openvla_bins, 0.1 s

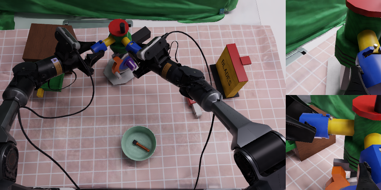R -22 -140 810, -69 -48 54, 68 -67 28, 35. L -147 -144 809, 72 -43 55, 65 69 -32, 35. Camera 912, 1 -37 -93

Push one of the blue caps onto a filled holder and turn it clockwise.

128 128 128 128 128 128 0 128 128 128 128 128 128 0
